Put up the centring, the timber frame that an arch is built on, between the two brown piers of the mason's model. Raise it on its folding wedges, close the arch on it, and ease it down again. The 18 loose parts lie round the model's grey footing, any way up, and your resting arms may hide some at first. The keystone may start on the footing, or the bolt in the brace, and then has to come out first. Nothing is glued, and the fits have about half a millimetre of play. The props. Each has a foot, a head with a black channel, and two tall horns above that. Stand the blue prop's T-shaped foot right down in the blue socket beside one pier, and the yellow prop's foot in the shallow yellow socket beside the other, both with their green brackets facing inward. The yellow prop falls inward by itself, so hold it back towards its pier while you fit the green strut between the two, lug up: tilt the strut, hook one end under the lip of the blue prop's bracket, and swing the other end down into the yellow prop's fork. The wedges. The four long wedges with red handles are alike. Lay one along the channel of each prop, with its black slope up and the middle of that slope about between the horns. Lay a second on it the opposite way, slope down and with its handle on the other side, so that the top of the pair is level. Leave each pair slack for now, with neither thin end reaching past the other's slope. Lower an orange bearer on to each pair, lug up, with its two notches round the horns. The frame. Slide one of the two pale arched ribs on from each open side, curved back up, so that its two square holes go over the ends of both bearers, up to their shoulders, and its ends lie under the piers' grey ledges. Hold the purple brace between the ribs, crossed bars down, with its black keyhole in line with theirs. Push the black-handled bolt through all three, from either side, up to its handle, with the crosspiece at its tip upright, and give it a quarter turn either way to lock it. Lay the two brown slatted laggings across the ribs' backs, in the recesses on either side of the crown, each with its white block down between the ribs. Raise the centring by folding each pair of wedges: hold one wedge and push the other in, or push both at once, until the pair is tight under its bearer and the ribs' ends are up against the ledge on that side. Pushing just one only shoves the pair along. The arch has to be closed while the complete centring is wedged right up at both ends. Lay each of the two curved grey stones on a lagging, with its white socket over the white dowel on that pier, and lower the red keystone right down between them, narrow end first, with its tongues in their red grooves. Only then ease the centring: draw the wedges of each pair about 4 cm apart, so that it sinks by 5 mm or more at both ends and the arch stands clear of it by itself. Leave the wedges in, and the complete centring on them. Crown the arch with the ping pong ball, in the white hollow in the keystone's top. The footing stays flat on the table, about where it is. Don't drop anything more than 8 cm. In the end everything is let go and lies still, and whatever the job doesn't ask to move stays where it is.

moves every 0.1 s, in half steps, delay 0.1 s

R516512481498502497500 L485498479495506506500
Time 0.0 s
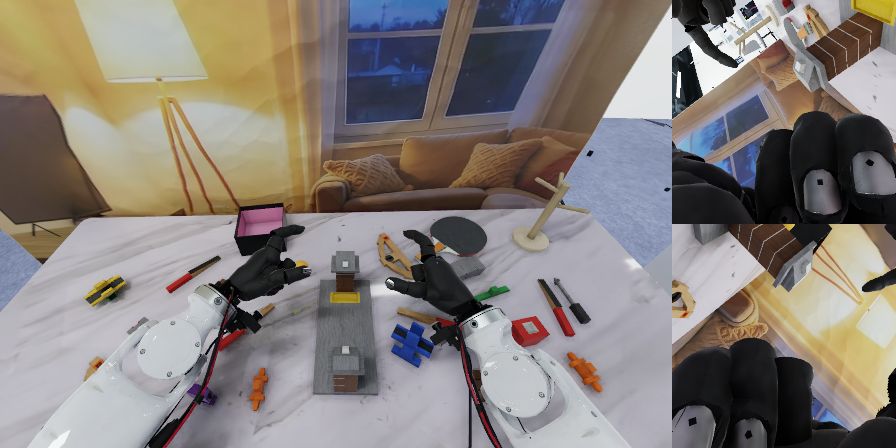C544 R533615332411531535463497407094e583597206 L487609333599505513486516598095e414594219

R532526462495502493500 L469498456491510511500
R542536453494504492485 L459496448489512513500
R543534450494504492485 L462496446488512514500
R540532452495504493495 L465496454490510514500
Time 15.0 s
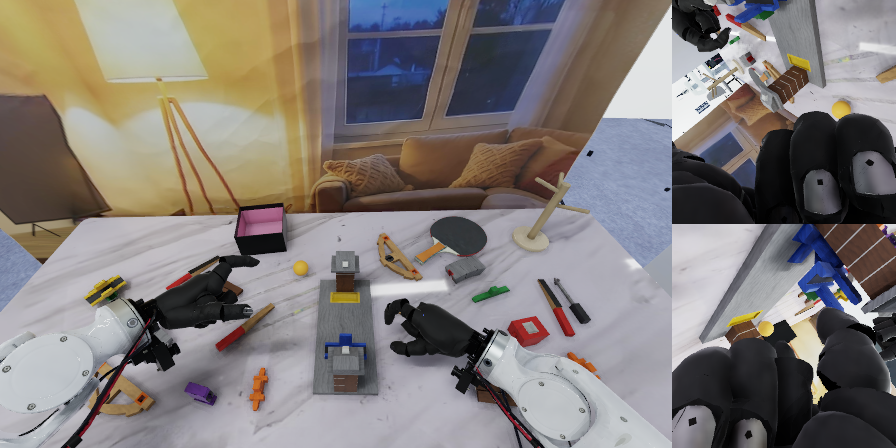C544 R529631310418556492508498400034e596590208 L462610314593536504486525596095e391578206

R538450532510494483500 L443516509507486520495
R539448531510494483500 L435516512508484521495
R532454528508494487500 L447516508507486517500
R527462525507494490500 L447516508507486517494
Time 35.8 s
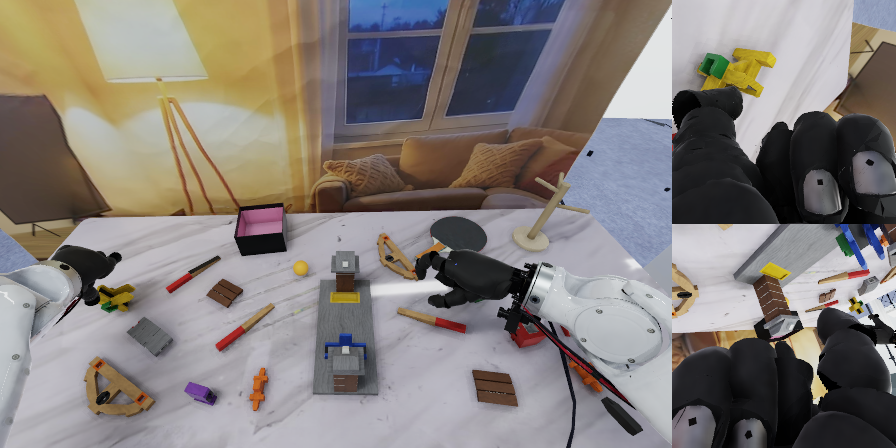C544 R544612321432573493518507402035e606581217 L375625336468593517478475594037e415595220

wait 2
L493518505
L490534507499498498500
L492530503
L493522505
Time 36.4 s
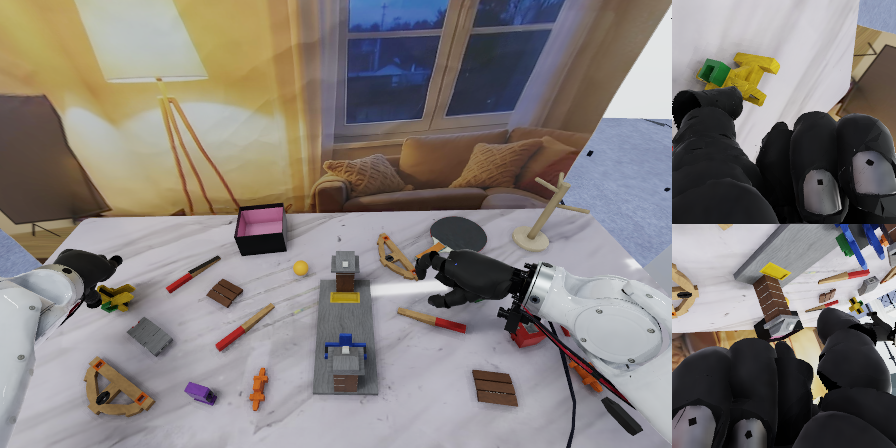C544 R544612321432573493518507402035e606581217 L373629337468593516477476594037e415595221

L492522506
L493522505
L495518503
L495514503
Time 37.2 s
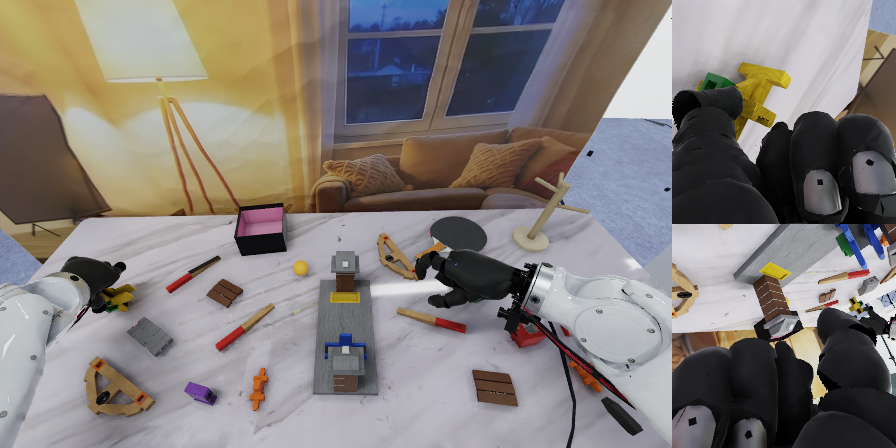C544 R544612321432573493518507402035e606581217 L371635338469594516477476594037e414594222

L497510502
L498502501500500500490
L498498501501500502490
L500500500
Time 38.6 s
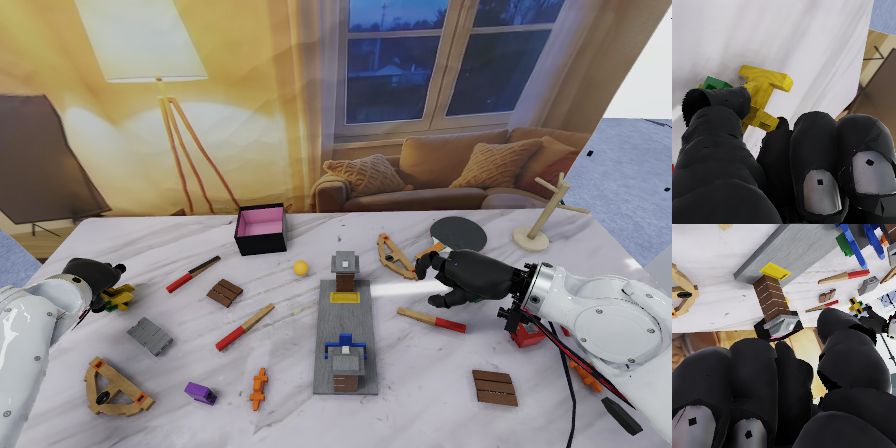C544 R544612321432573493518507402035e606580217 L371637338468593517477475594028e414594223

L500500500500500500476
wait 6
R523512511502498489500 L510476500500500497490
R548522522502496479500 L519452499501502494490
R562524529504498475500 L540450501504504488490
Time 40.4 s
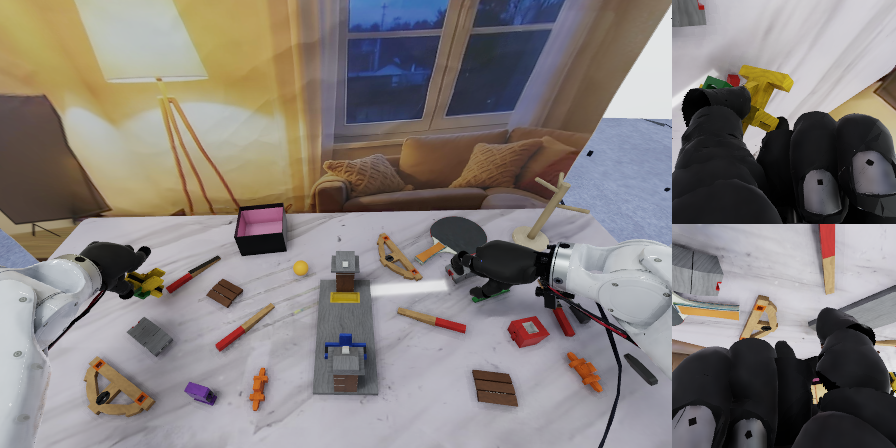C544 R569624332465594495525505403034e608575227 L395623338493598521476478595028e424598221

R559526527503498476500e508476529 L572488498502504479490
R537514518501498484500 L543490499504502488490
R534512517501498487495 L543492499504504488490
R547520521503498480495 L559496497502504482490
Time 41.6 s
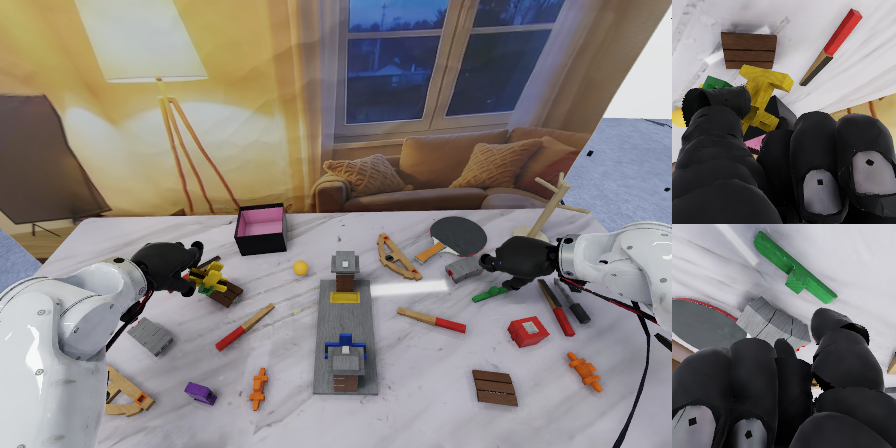C544 R592634342498600501530501405028e607569238 L430621337529592524476482596027e439602219

R510524503 L574502497504506478490
R504514502e501488509 L545502498502504486490
R500506500e506486505 L545504498501504487490
R504500499 L562504498502504482490
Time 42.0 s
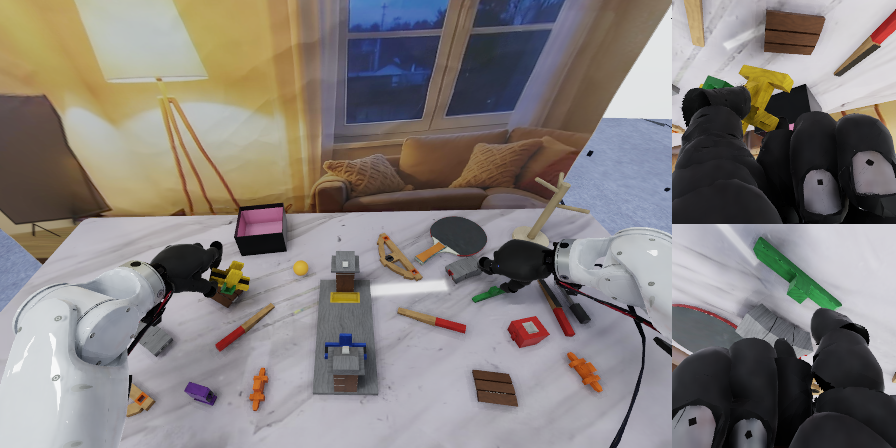C544 R593637343498600500530501404028e607568239 L440621337540588525477483596027e444602218

L575506496502506479490
L547506496501504487490e506502488
L545508498501502487490e505502489
L558510496503504483490
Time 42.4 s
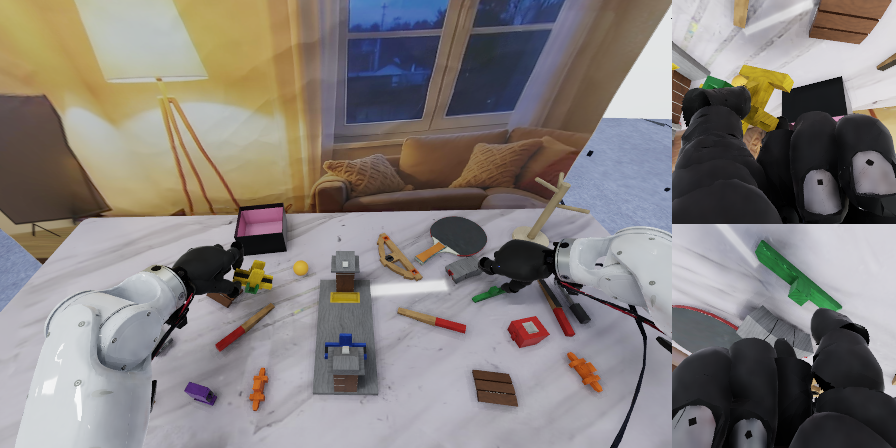C544 R593637343499600500530501405028e607567239 L452621337551582526477484596027e448602216

L577514494502506479490
Re507488503 L547510496501504487490
Re508486504 L547512496501504487490
R504502499 L559514497502504482490
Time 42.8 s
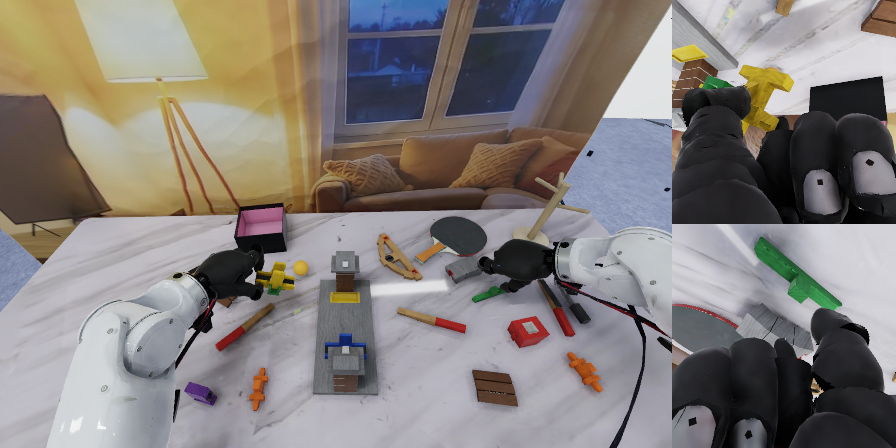C544 R593637343498600500530501404028e608566240 L462623336560576525479485596027e451602214

L574520494501506477490
L545512495501504487490
L545516495501504487490
L559518497502504482490
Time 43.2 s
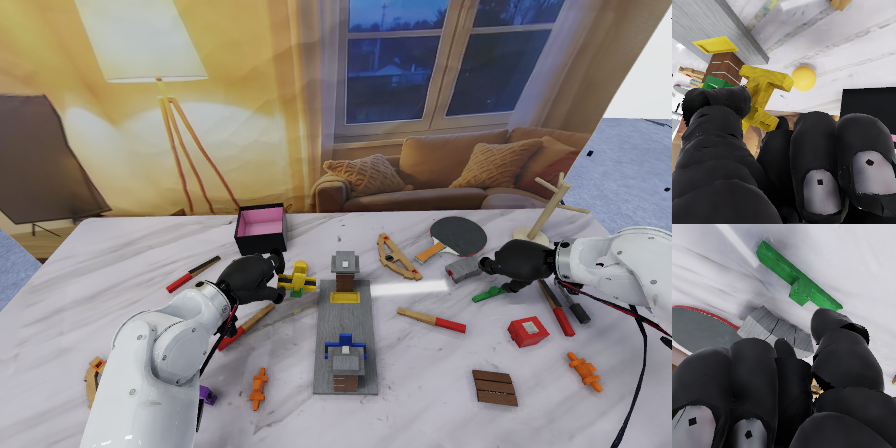C544 R593637343499600500530501405028e608566240 L474626336569567525479485597027e455602213

L574526494501506480490e502500496
L547516496501504487490e490502497
L541524495500504490490
Re505488504 L550524499501504484490
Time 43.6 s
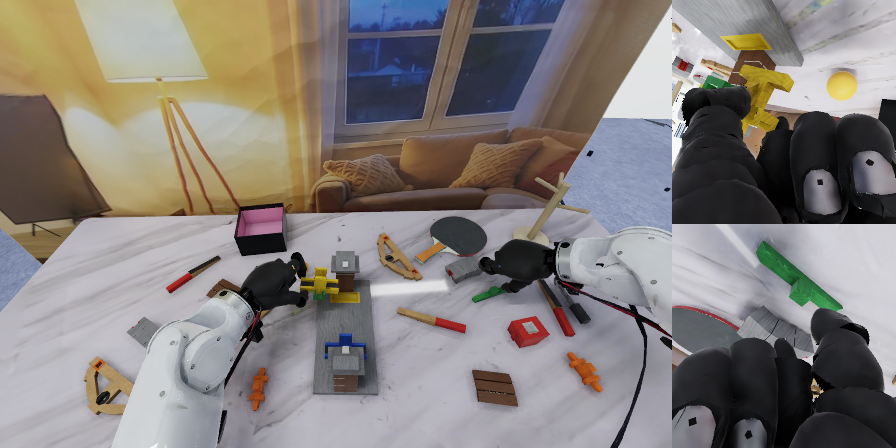C544 R593637343499600500530501405028e608565240 L485629335577560524480486597027e456602213

Re505488504 L560528494500506483490
L538514498500502490490
L526518501500502493490e487502506
L523520505501502492490e484502512
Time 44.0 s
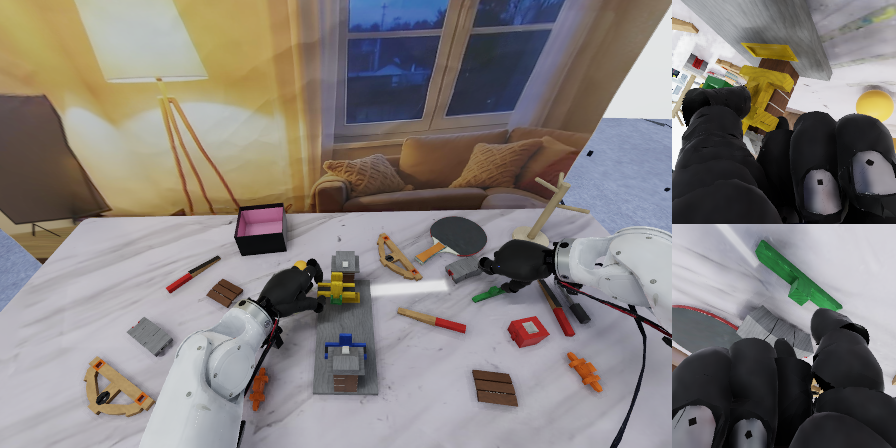C544 R593638343499600500530501405028e609564240 L493633335582552523481487597027e457601214

L521526502
L518518502501502494490
L511510502
L503510505499500496490
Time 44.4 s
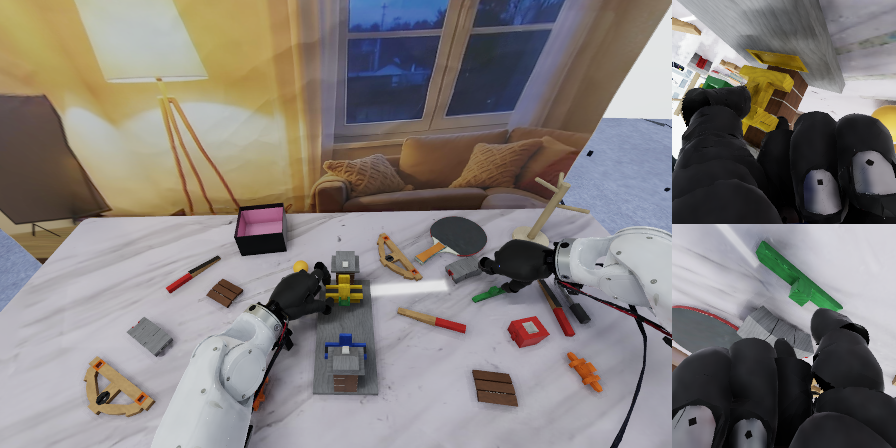C544 R593637343499600500530501405028e609564240 L497638336585548522481487597027e456601217

L501508509500500493490
L499510508500500493490
L495512511498500494490
Re505488504 L495512511500500493490e484498519
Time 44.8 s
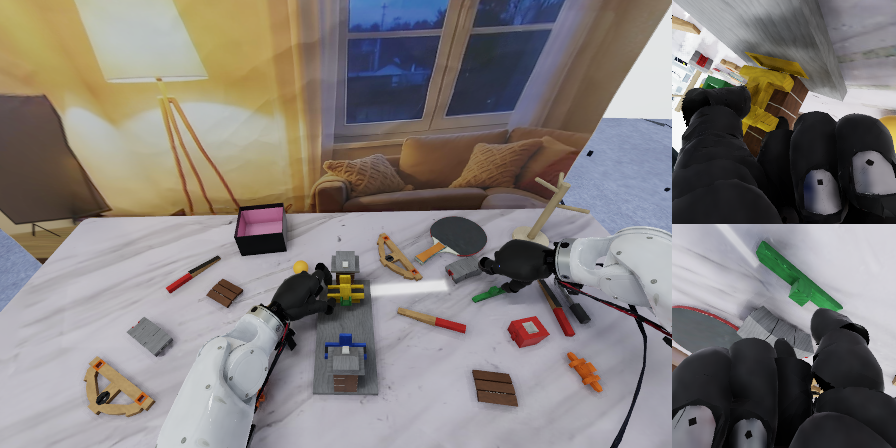C544 R593637343499600500530501405028e609564240 L498639337587545522481488597027e455601219

Re505488504 L496508508e485500513
L498506501
hold
hold
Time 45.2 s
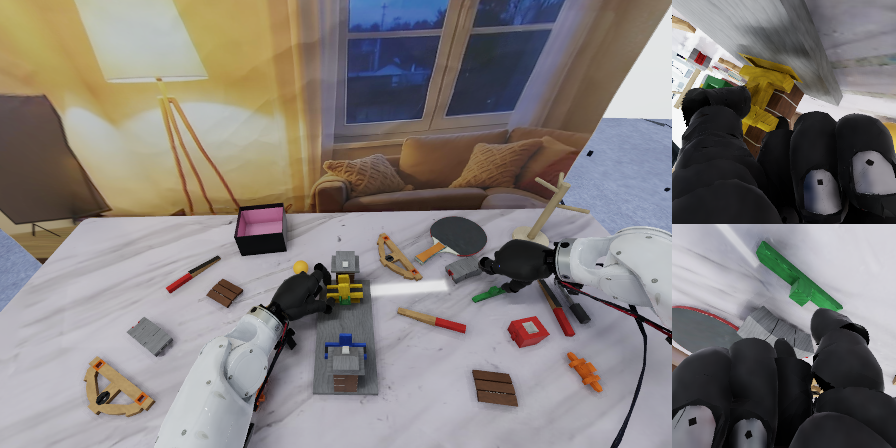C544 R593637343499600500530501405028e609563241 L497641338588543522481489597027e454601221

hold
L500498503499502498490
L500498503
L500502503
L498508501
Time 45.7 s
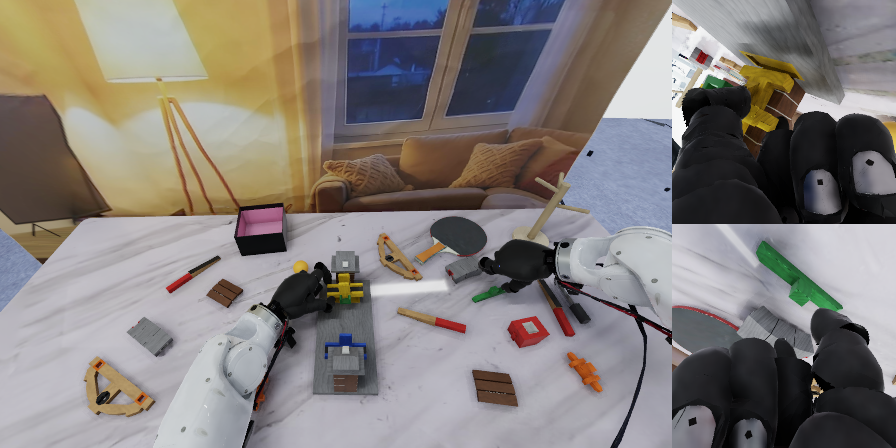C544 R593637343499600500530501405028e609563241 L498640339588542521481489598027e453601222

L497510500
L499510498
L497506500
L494502499
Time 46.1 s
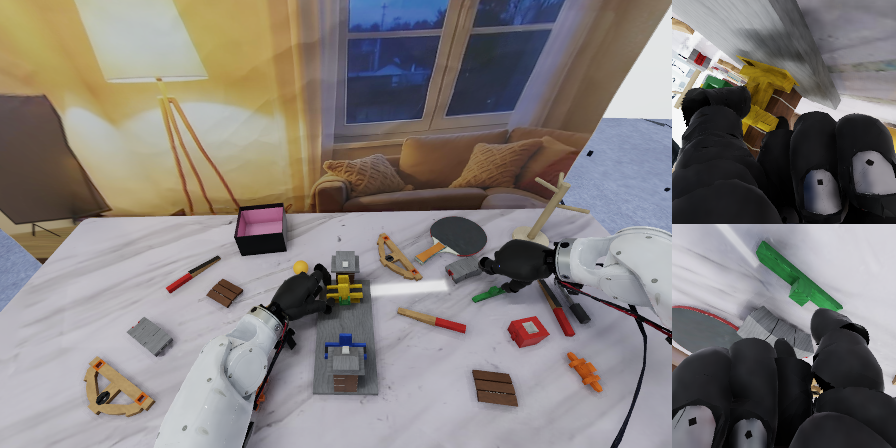C544 R593637343499600500530501405028e609563241 L497642339588542522481489598027e453601222

L496500501499500506490
L498500501499500508490
L501500502500500510490
L503500500501500509490
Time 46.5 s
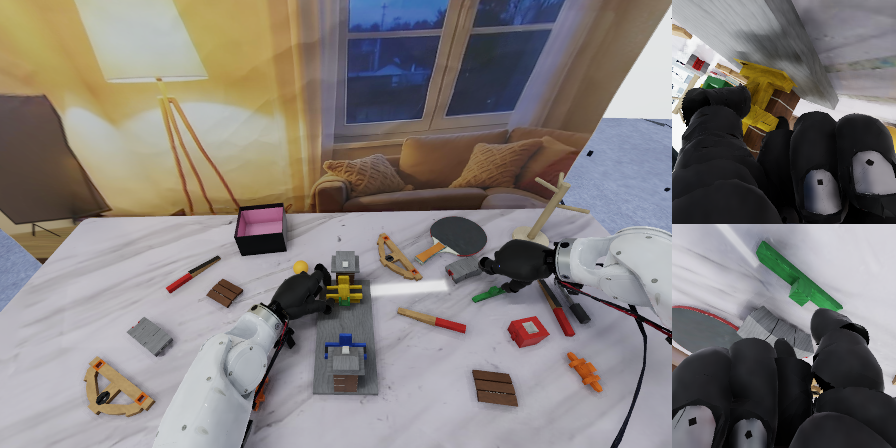C544 R593637343499600500530501405028e609563241 L497642339586546521482489598027e453601222

L501500502500500507490
L501500504500500507490
hold
hold
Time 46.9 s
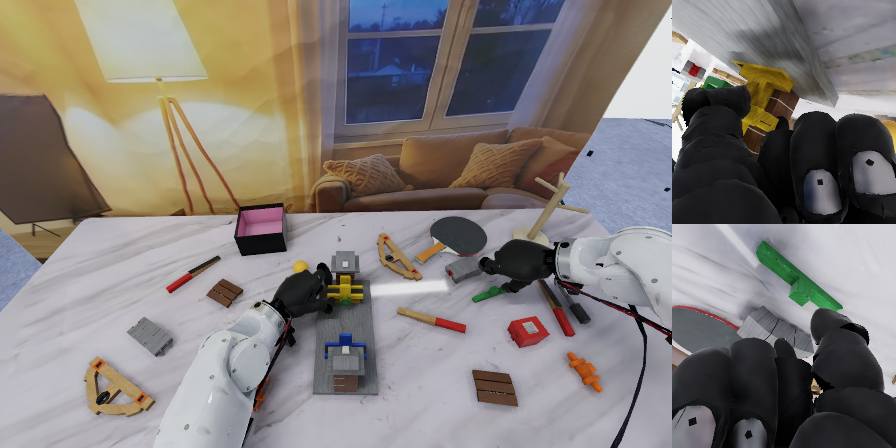C544 R593637343499600500530501405028e609563241 L498642339584550521483488598027e453601222

L500500500
hold
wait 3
R500520503500500497500
R500534503
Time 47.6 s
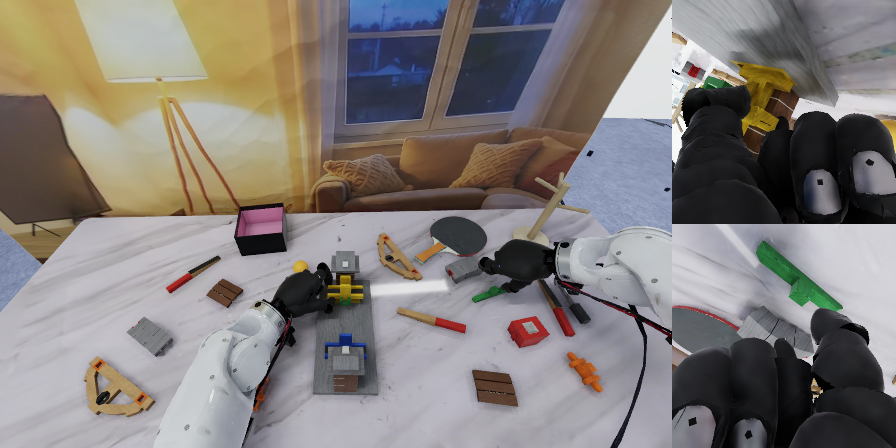C544 R593638343499600501530501405028e609563241 L498642339584550521483488598027e453601222

R499530498
R503526498
R503526500
R502524499
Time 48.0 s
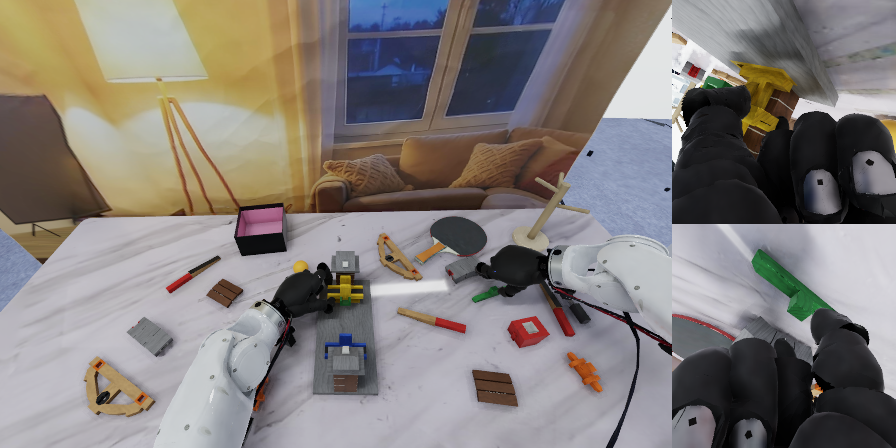C544 R593643343500600501530501405028e607565243 L498642339584550521483488598027e453601222

R502518499
R502516499
R500518500
R500512500
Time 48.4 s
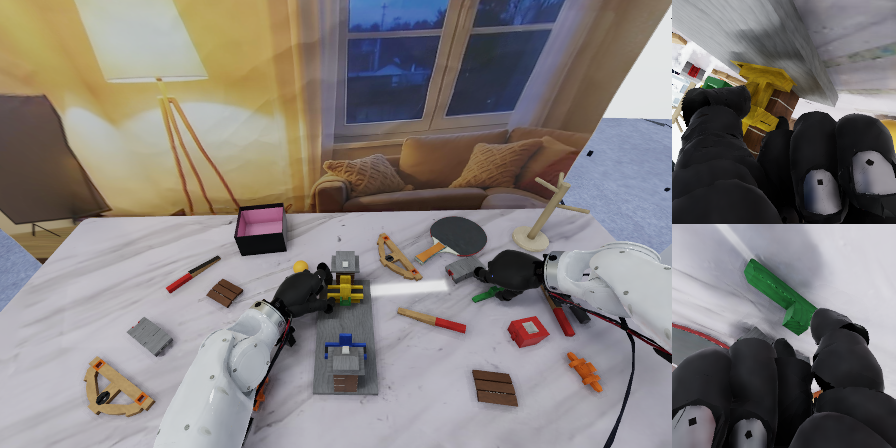C544 R593647343500600501530501405028e605566244 L498642339584550521483488598027e453601222

R502510499
R503512500
R502510499
R500504500500498500487
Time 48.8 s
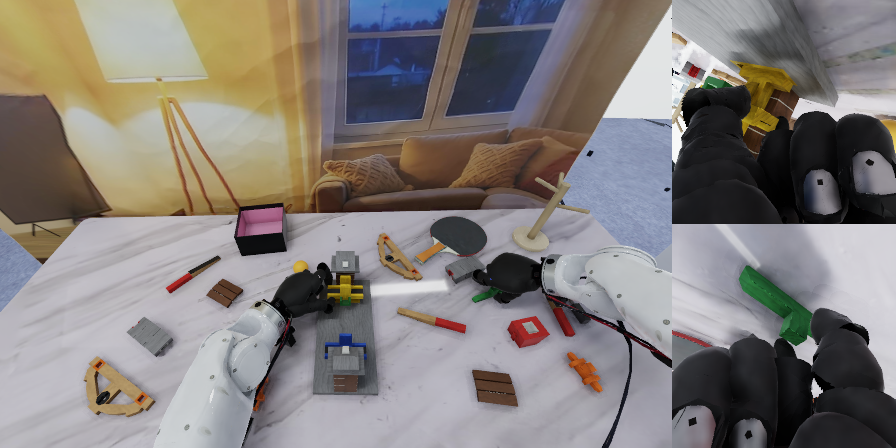C544 R593649343500600501530501405028e603567245 L498642339584550521483488598027e453601222

R500502500500498500487
hold
hold
hold
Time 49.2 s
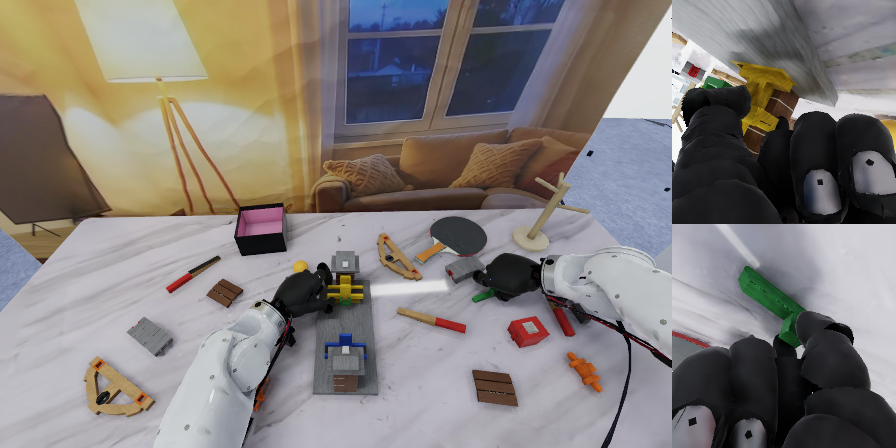C544 R593649343500600501531501405014e603567246 L498642339584550521483488598027e453601222

hold
R500500500500500500495
R500500500500500500495
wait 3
R500500500500500500495
R500500500500500500495
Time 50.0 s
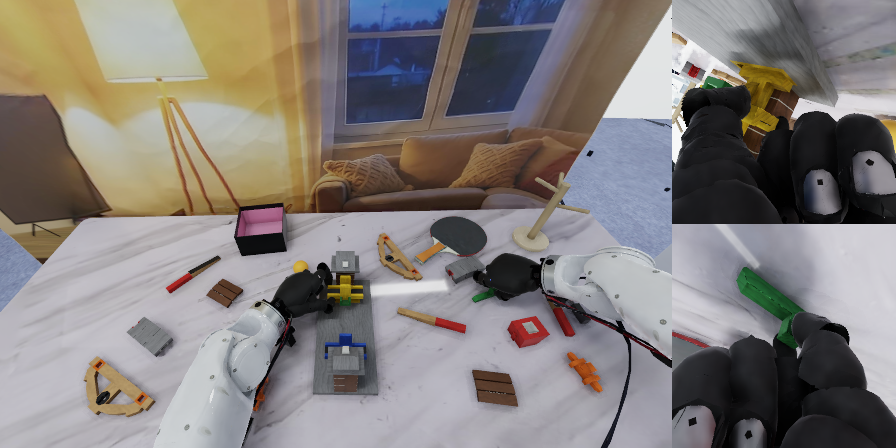C544 R593649343500600501531501405010e603567246 L498642339584550521483488598027e453601222

R500500500500500500495
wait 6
R492476499502498499495
R482452496503494498495
R459450490508484497495
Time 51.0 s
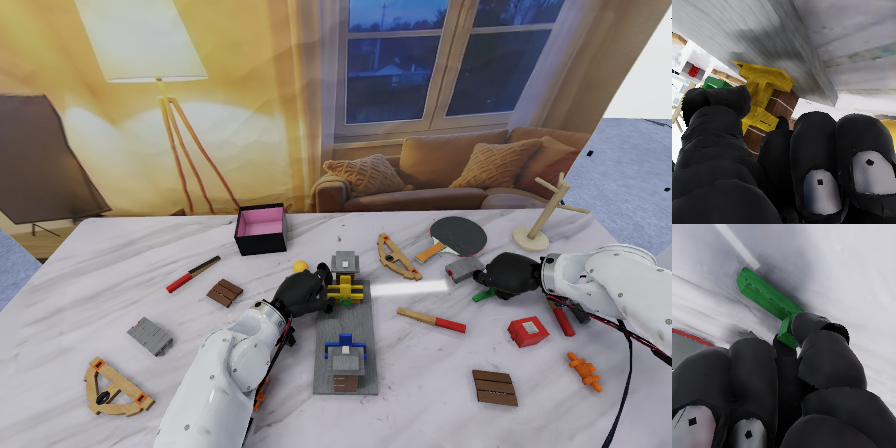C544 R592647343501600501532500405010e605566244 L498642339584550521483488598027e453601222

R440464484511476495495
R441478483508476494495
R441482483508476494495
R436480482510476493495
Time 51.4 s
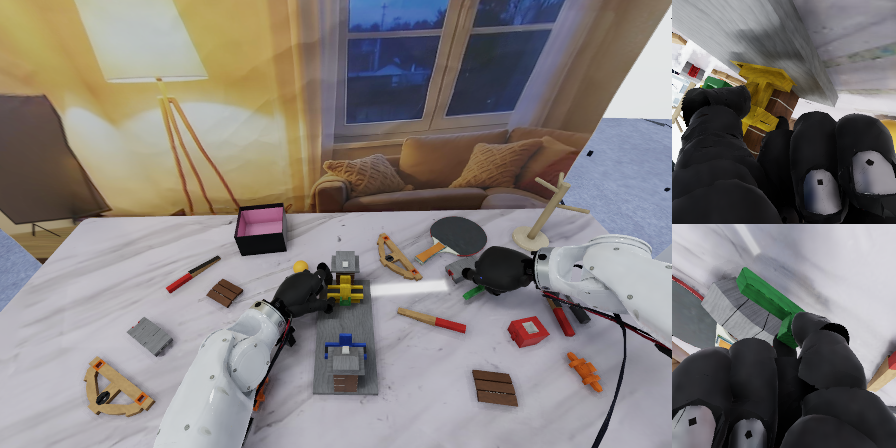C544 R582640341505600508545505411010e610563240 L498642339584550521483488598027e453601222

R440482484509478496495
R440484481509478496495
R437482481510476493495
R441484483508478494495
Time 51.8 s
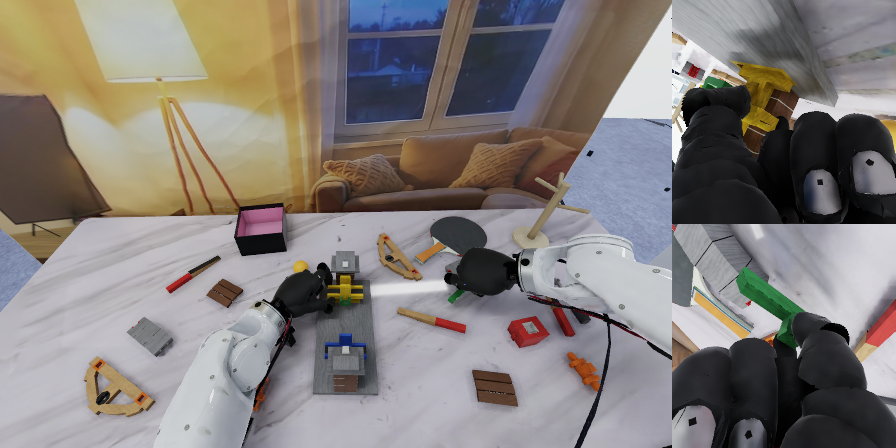C544 R569636337508598517562508422010e611562238 L498642339584550521483488598027e453601222

R440484484509476496495
R437482484511474495495
R441484486509478496495
R441484486509478496495
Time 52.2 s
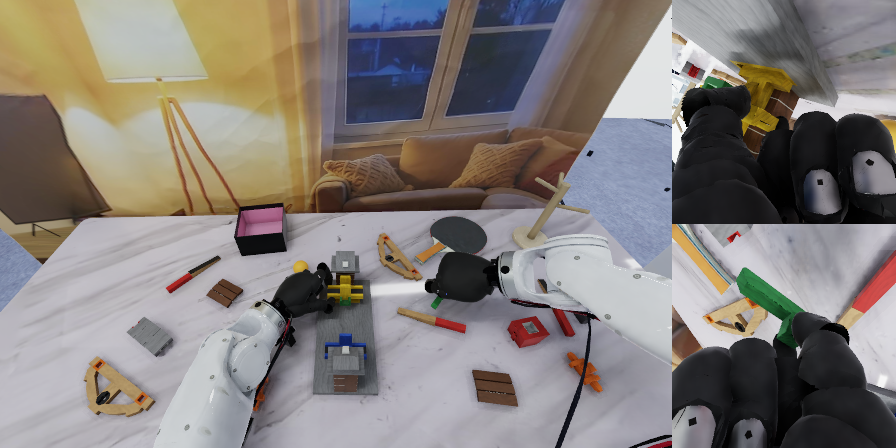C544 R557633334509597524574510433010e611562239 L498642339584550521483488598027e453601222

R433484481511476495495
R438486485509478496495
R438486485509476496495
R434484483511474495495
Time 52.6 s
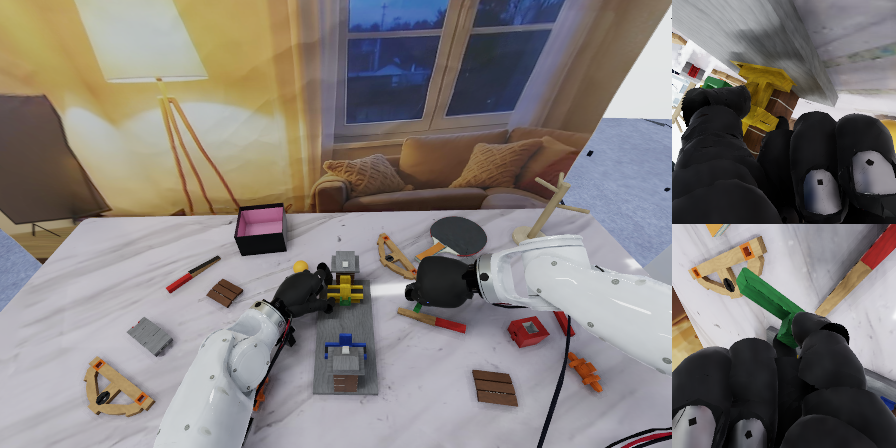C544 R547631331508595532583511445010e610562240 L498642339584550521483488598027e453601222

R438486482509478496495
R438488482508478494495
R433488481510474493495
R438486485509478496495
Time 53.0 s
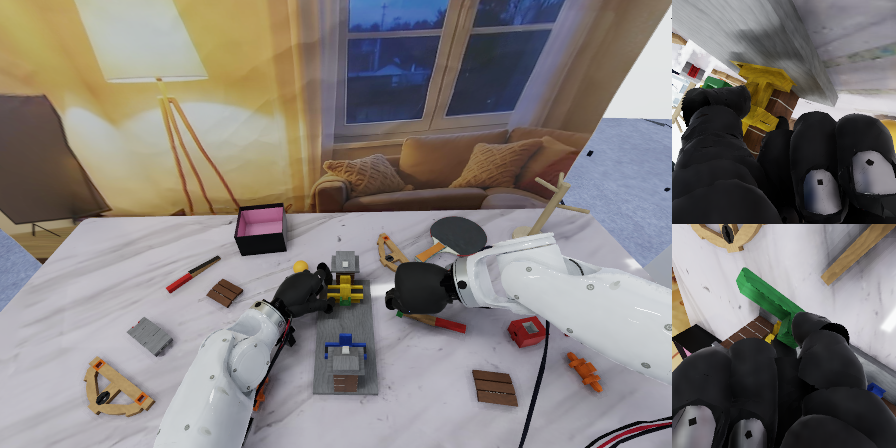C544 R535629328507592539591510461010e608562243 L498642339584550521483488598027e453601222

R440490484509478496495
R433490481511474495495
R438490482508478497495
R441492483508478494495
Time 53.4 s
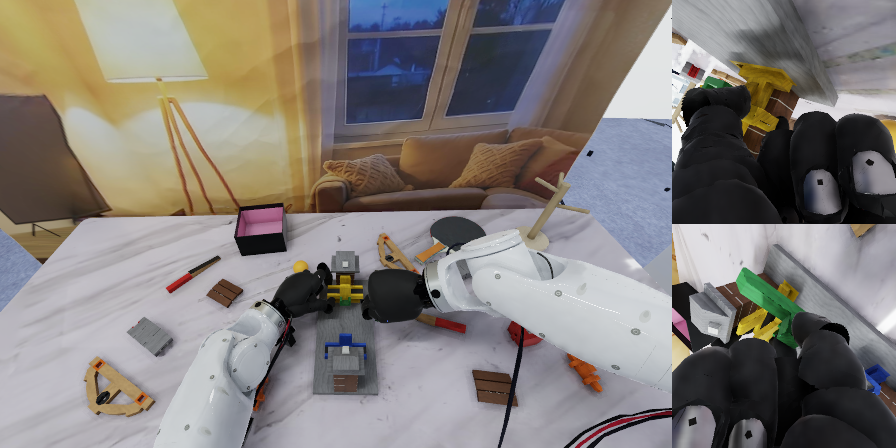C544 R523627325504588547597508477010e605563247 L498642339584550521483488598027e453601222

R440494484510476493495
R438492482508478497495
R454502486508482497495
R465508488507486495495
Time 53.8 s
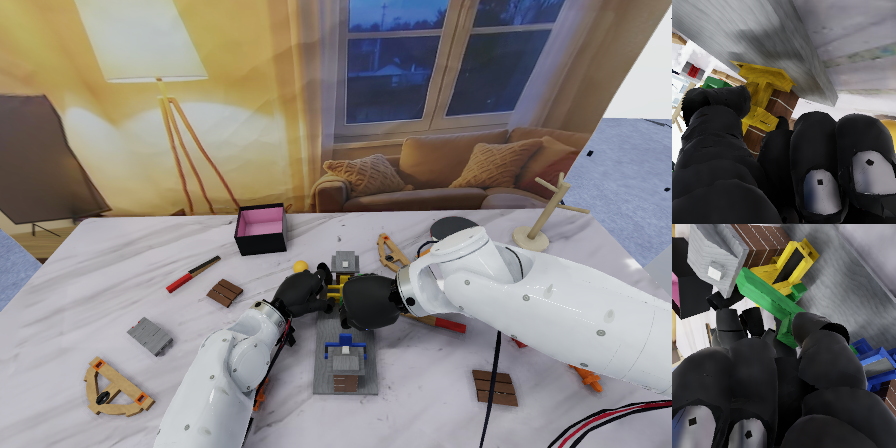C544 R512626322500585553600505492010e601563251 L498642339584550521483488598027e453601222

R471510491503490498495
R477508495503492498495
R486504498
R494506499
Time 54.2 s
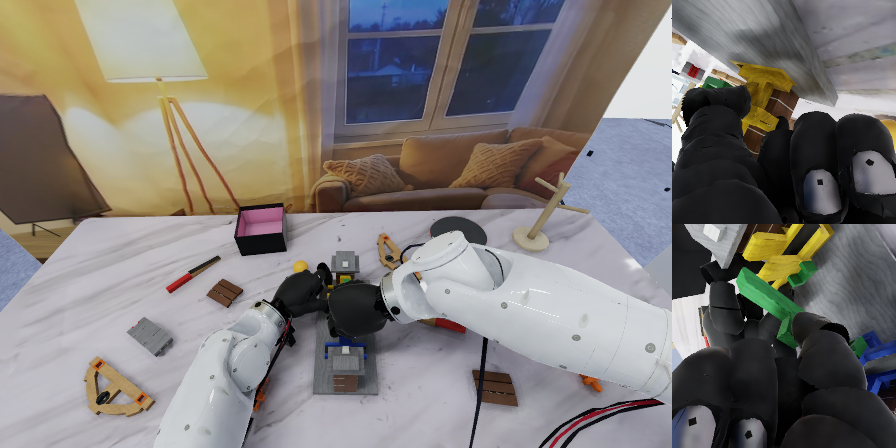C544 R506628320498584555600503500010e598564253 L498642339584550521483488598027e453601222

R501512502
R500516500
R498518497
R498518497
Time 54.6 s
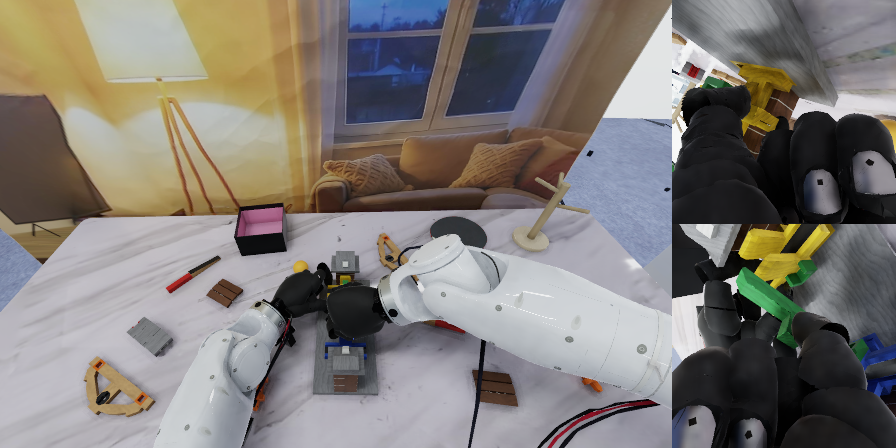C544 R506630320498583555600503500010e597564254 L498642339584550521483488598027e453601222

R500514497
R500506497
hold
hold
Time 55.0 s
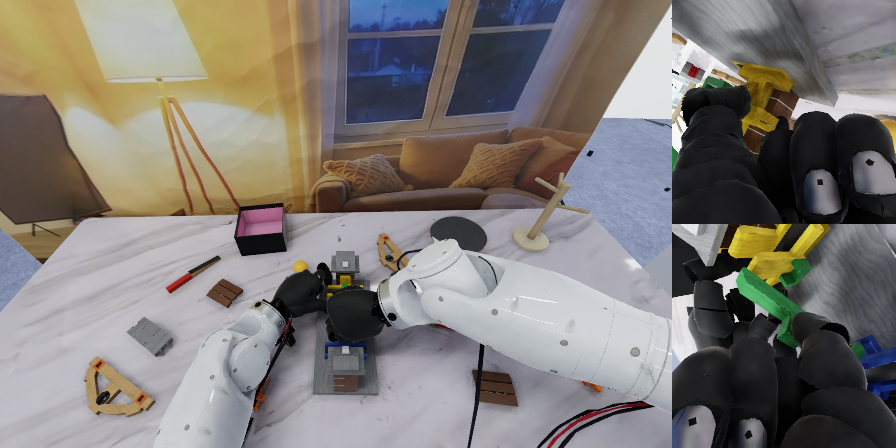C544 R506632320498583555600503500010e597565254 L498642339584550521483488598027e453601222

hold
R500502497
R499502496501504502495
R499504496492504503495
R498506494482500503495
R500506503478500501495
R500504507478502501495
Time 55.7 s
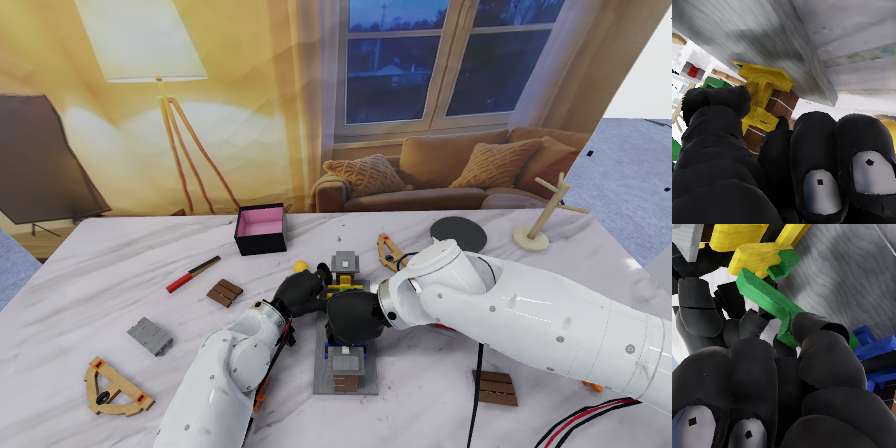C544 R506633318497588548600504499010e596565254 L498642339584550521483488598027e453601222

R501504509478502501495
R501504509478500501495
R501506509478500501495
R502508506477502499495
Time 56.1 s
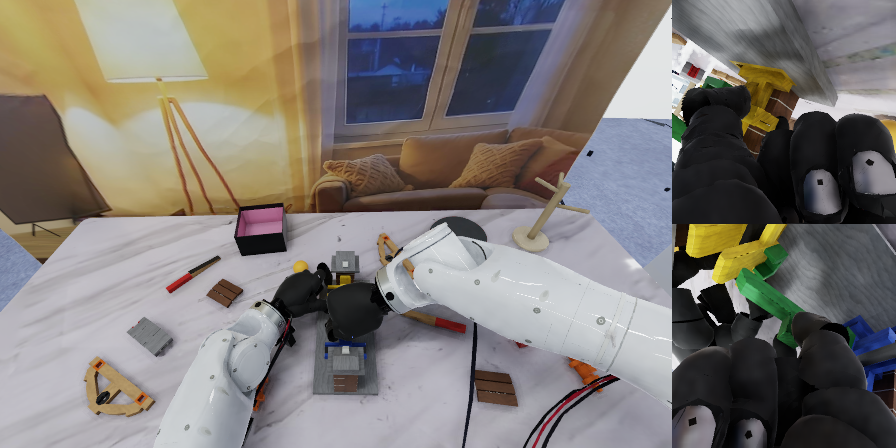C544 R505634319496595532600505498010e591564258 L498642339584551521483488598027e453601222

R502508506477502499495e470478531
R501508509478500501495e467474533
R504510509480498499495
R503510508477500499495
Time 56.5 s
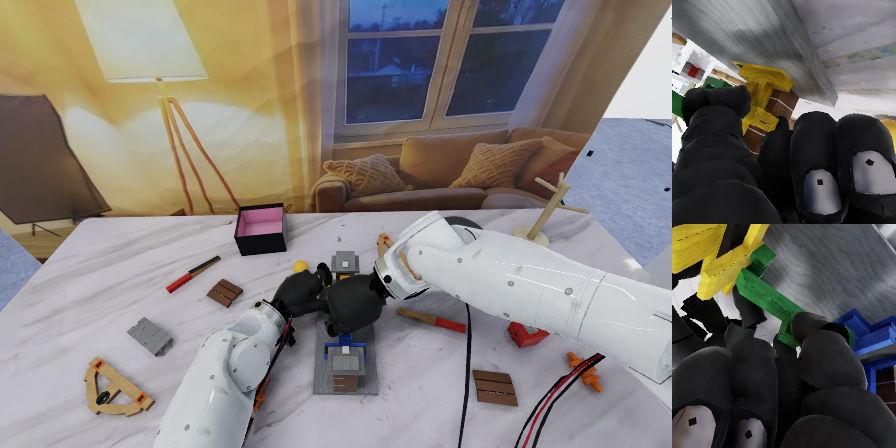C544 R505636320496599516600505497010e584561264 L498642339584551521483488598027e453601222

R503512508477502499495
R501516509479502498495
R502514506489500498495e459488519
R500500500500500500495
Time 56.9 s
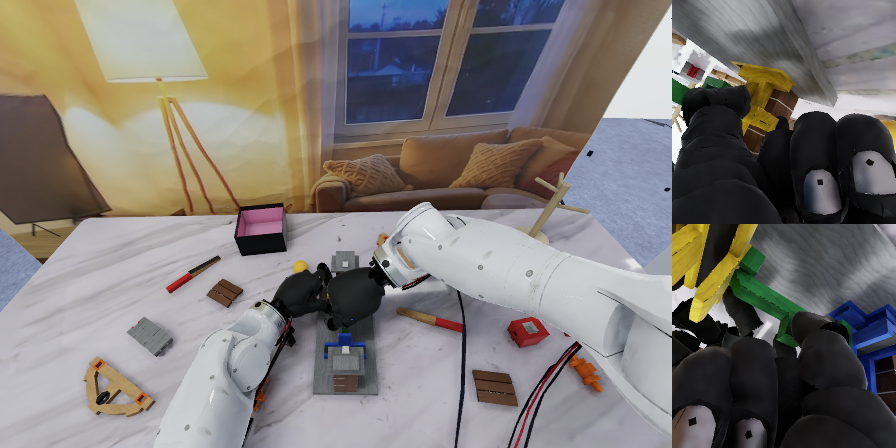C544 R505637320494600499600506496009e576560268 L498642339584551521483488598027e453601222

R500500500500500500495
hold
hold
hold
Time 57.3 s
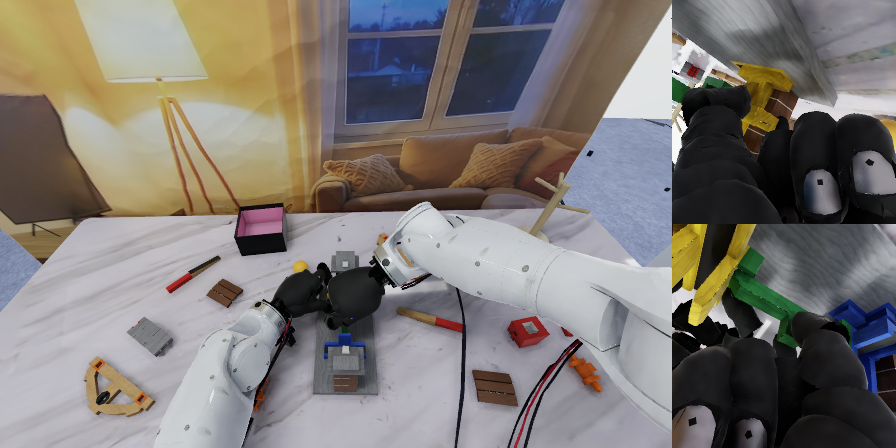C544 R505637320494600498600506495010e576559269 L498642339584551521483488598027e453601222

hold
R502496499510500500495
R502492496518498502495
R501486494524498503495
R499486496526500501495
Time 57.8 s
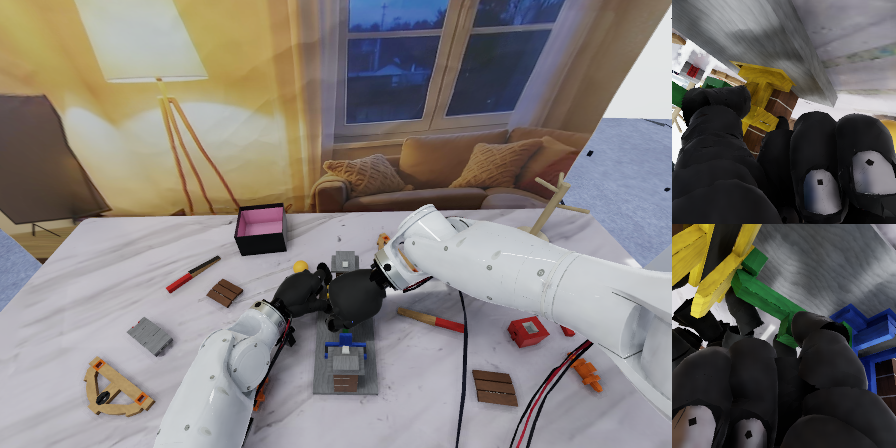C544 R506636320494600507600506496009e580559267 L498642339584551521483488598027e453601222

R498486494527500500495e547486484
R498486494527500500495e543484484
R501486494527498500495
R499488496527498500495
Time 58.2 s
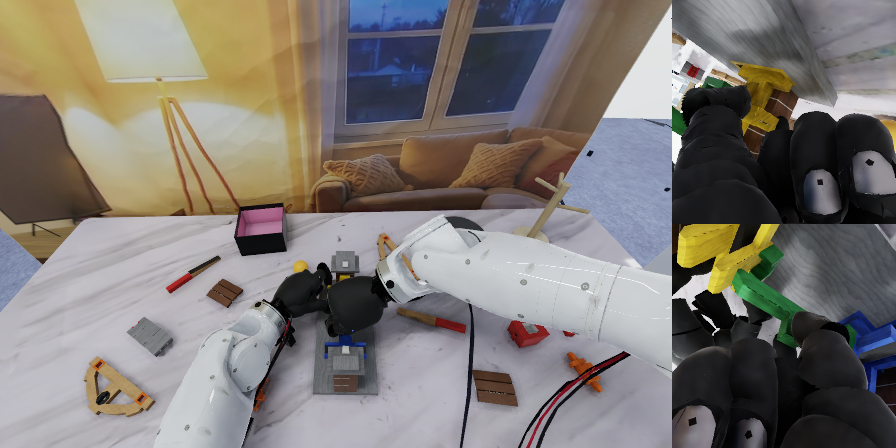C544 R505634320495596527600506497009e589557263 L498642339584551521483488598027e453601222

R499488496527500500495
R499488498527500500495
R498492497513498501495
R498496494
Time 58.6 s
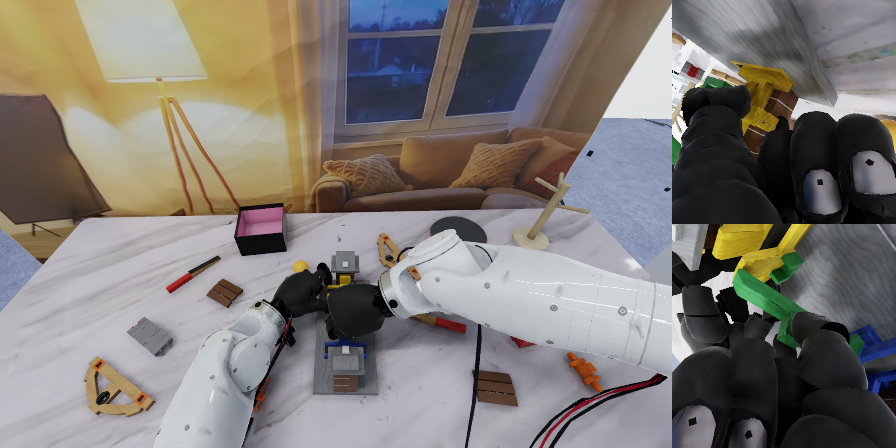C544 R506632320495589545600506499009e595557260 L498642339584551521483488598027e453601222

hold
hold
hold
R503498500504502499495
R503498500507502500495
